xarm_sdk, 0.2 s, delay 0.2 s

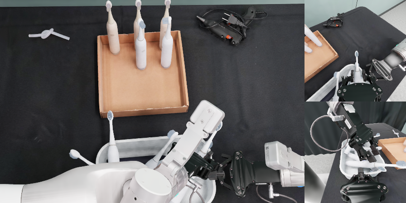R 368 -120 76, 3 96 -29, 100 -4 -1, 0. L 405 -91 120, 50 -44 -74, -60 -80 7, 27. Camera 171 7 978, 37 0 -93, -1 -100 0
right.set_servo_cartesian([368.1, -120.0, 76.0, -177.7, -73.0, 85.7])
right.set_gripper_position(0)
left.set_servo_cartesian([405.1, -91.1, 119.6, 174.5, -41.7, -33.2])
left.set_gripper_position(332)

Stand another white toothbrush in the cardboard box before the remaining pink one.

right.set_servo_cartesian([368.1, -120.0, 76.1, -177.5, -73.0, 85.5])
left.set_servo_cartesian([416.5, -102.8, 96.4, 176.5, -42.2, -33.9])
left.set_gripper_position(327)
